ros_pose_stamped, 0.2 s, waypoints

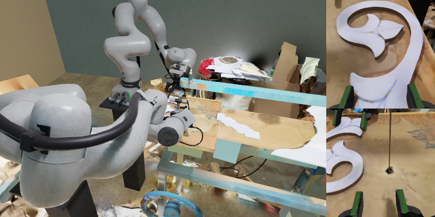R 363 70 44, -9 90 -44, 99 10 0, 39. L 273 282 13, -12 -80 -59, -99 15 0, 62. Camera 533 -734 652, -25 79 -56, 95 30 0
right_pose: {position: {x: 0.3630, y: 0.0705, z: 0.0437}, orientation: {x: -0.567, y: -0.629, z: -0.357, w: 0.393}}
right_gripper: {position: 0.0388}
left_pose: {position: {x: 0.2732, y: 0.2818, z: 0.0130}, orientation: {x: 0.581, y: -0.675, z: 0.297, w: 0.344}}
left_gripper: {position: 0.0619}

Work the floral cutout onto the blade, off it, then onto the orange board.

right_pose: {position: {x: 0.3632, y: 0.0708, z: 0.0441}, orientation: {x: -0.568, y: -0.630, z: -0.354, w: 0.394}}
right_gripper: {position: 0.0395}
left_pose: {position: {x: 0.2723, y: 0.2819, z: 0.0200}, orientation: {x: 0.580, y: -0.675, z: 0.296, w: 0.346}}
left_gripper: {position: 0.0215}
